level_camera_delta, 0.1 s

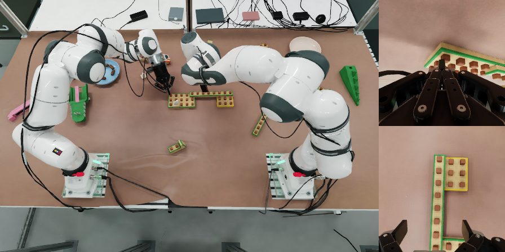R 71 966 695, 26 96 4, 4 3 -100, 88. L -142 1047 701, 30 73 -61, 89 1 45, 0. Camera 1087, -2 91 42, 100 2 0

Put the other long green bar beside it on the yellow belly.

R526509505493495502499 L502522500500497501500
